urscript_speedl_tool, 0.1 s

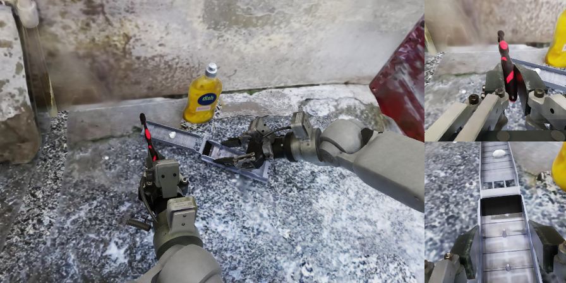R 190 803 516, -75 63 20, 25 -1 97, 49. L 24 693 425, -24 33 92, 97 0 25, 14. Camera 844, 17 81 55, 98 -21 0

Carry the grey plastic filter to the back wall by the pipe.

speedl(in_tool([-0.008, 0.020, 0.053, 0.01, -0.13, 0.00]), a=5) # right
rq_move(236) # right
speedl(in_tool([0.000, 0.000, 0.000, 0.00, 0.00, 0.00]), a=5) # left
rq_move(254) # left
